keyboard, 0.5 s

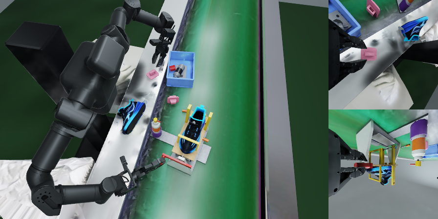R -15 1026 310, 87 0 50, -1 -100 0, 20. L -70 1078 1043, -38 87 -31, -63 0 78, 41. Camera 1197, -1 86 52, 100 1 0

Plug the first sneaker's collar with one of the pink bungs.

R> x20 L> a12 f30 s10 x1
